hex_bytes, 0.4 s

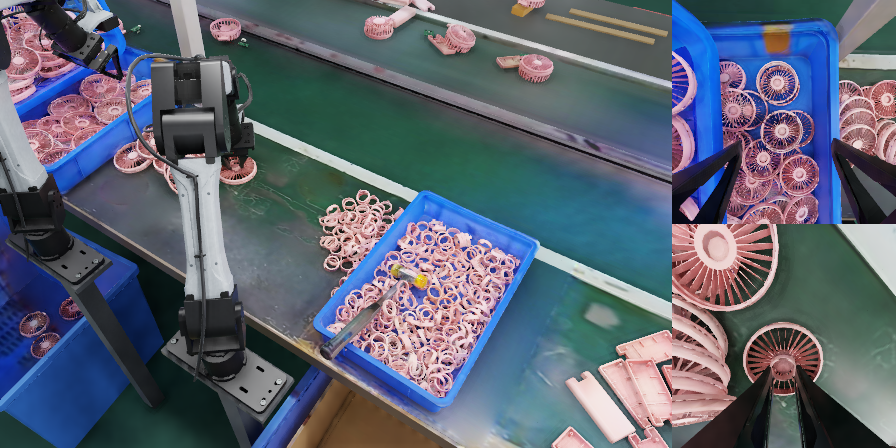R -218 747 835, -2 98 18, 99 0 12, 25. L -519 624 1011, 22 92 34, 86 -1 -51, 97. Camera 775, 0 75 66, 100 0 0

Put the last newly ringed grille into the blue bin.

7EF800876800800800DB4800800800800800800000
